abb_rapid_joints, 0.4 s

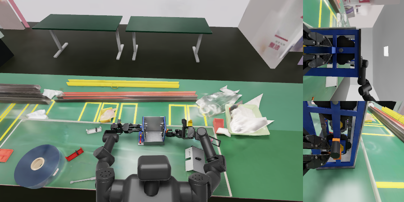R joints -39 -39 29 -72 -113 70 -20, 505 -132 115, 22 71 -67, 3 -69 -72, 14. L joints -46 23 -46 -31 52 -27 -89, 524 113 192, 5 -100 5, -100 -5 0, 18. Camera -105 0 1324, 64 2 -77, 4 -100 1
T_ROB_R: MoveAbsJ [-39.0,-39.4,29.1,-72.4,-113.1,69.7,-19.6], vmax, fine, tool0;
T_ROB_R: g_MoveTo 13.8;
T_ROB_L: MoveAbsJ [-46.3,23.5,-45.6,-31.2,52.0,-27.1,-88.8], vmax, fine, tool0;
T_ROB_L: g_MoveTo 18.1;

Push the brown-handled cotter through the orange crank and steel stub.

T_ROB_R: MoveAbsJ [-39.4,-39.4,28.8,-72.4,-112.9,69.1,-19.6], vmax, fine, tool0;
T_ROB_R: g_MoveTo 28.3;
T_ROB_L: MoveAbsJ [-46.2,23.3,-45.7,-30.5,51.5,-27.2,-89.0], vmax, fine, tool0;
T_ROB_L: g_MoveTo 39.6;
